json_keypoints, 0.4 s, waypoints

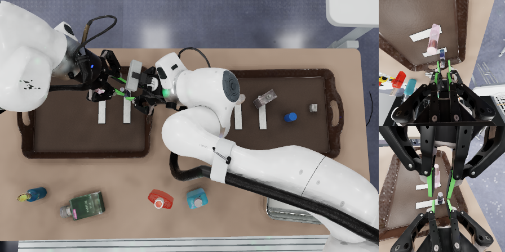R 646 163 57, 10 78 -61, 99 -14 -1, 37. L 645 182 127, -13 -42 -90, 96 -28 0, 28. Camera 465 13 854, 10 -3 -99, 0 -100 3
{"right": {"points": [633.7, 69.2, 130.6, 618.0, 167.1, 57.3, 674.4, 159.3, 56.9]}, "left": {"points": [659.9, 232.3, 234.8, 668.1, 175.6, 126.7, 621.6, 189.4, 126.8]}}

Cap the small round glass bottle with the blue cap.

{"right": {"points": [618.3, 34.7, 164.9, 608.5, 129.4, 85.0, 670.9, 113.2, 84.2]}, "left": {"points": [658.2, 209.9, 237.4, 669.7, 158.4, 126.0, 616.4, 176.6, 126.3]}}
